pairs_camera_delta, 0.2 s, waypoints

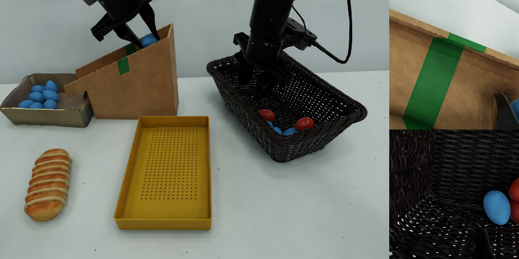R 118 -87 575, -4 62 79, 50 69 -51, 43. L -94 -182 569, 37 41 83, 82 -56 -9, 27. Camera 416, -2 -75 -66

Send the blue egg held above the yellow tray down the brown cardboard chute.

R: grip=-1 | L: position x=-1 y=-2 z=-1 rotation rx=+0.3 ry=+0.0 rz=-0.1 grip=-27
